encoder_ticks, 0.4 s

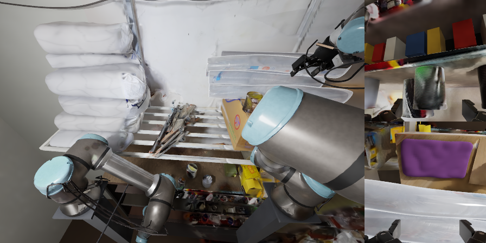R joints 44 -127 111 -96 -70 -42, 374 -526 982, 48 -1 -88, 1 100 -1, 87. L joints -10 39 71 -238 -28 -48, 304 44 64, 82 -44 -36, 47 88 0, 88. Camera -254 2 1236, 76 2 -65, 2 -100 -1
2548,607,3310,960,1249,1573,87,1936,2487,2854,-662,1734,1506,88

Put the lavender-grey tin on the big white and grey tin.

2548,607,3310,960,1249,1573,87,1930,2485,2863,-661,1738,1497,87
